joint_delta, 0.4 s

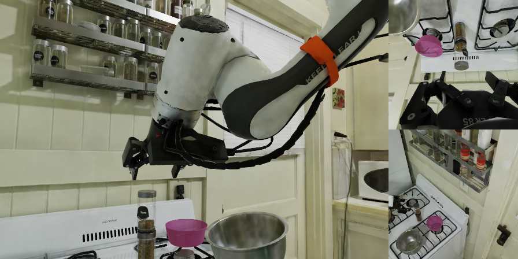R joints -22 -3 52 -127 -58 149 85, 581 275 224, 70 -13 -70, 18 98 0, 86. Camera 61 538 278, 81 -58 9, -58 -81 1

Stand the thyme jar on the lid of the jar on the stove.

done
